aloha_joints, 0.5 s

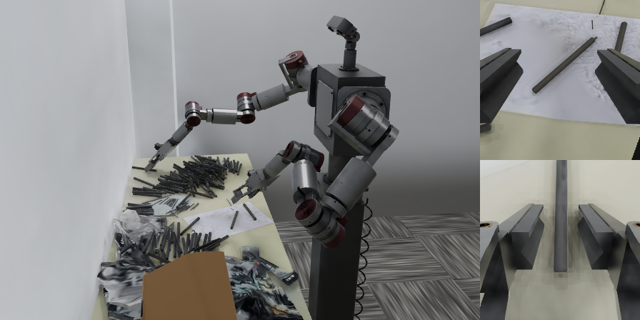R joints 150 -62 -110 -37 11 59 37, 712 -517 17, 62 -30 -73, -44 -90 0, 28. L joints 51 62 -24 -128 -21 71 -40, 339 104 121, 37 -61 -71, -86 -52 0, 58. Camera 516 1714 856, -10 -93 -34, -99 11 0
[0.894, 1.090, -0.413, -2.230, -0.373, 1.247, -0.699, 0.70, 2.625, -1.082, -1.912, -0.653, 0.188, 1.034, 0.643, 0.34]

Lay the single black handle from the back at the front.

[0.894, 1.090, -0.413, -2.230, -0.373, 1.247, -0.699, 0.72, 2.622, -1.082, -1.912, -0.657, 0.190, 1.035, 0.644, 0.25]
